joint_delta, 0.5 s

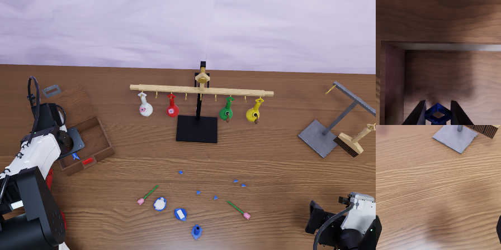R joints -18 24 28 -43 -5 -4, 203 -299 184, 76 -15 -63, -20 -98 0, 96. L joints 20 114 71 -24 -4 -8, 412 422 54, 36 21 -91, 51 -86 0, 24. Camera 66 59 849, 47 -1 -88, 1 -100 2

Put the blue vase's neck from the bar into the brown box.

L500500498498500501496
